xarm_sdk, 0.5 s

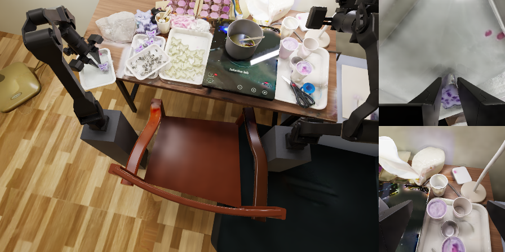R 351 -403 304, 78 -2 -62, 0 -100 2, 86. L 270 468 28, -11 -32 -94, 95 -31 0, 16. Camera -281 15 851, 34 2 -94, 10 -100 2
right.set_servo_cartesian([350.9, -403.0, 303.7, 177.8, -51.6, 1.6])
right.set_gripper_position(848)
left.set_servo_cartesian([270.0, 468.4, 28.0, 180.0, 20.0, 71.7])
left.set_gripper_position(154)

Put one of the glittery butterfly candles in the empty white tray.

right.set_servo_cartesian([350.9, -403.2, 303.8, 177.7, -51.6, 1.6])
left.set_servo_cartesian([269.3, 468.7, 27.9, 180.0, 20.0, 72.1])
left.set_gripper_position(259)
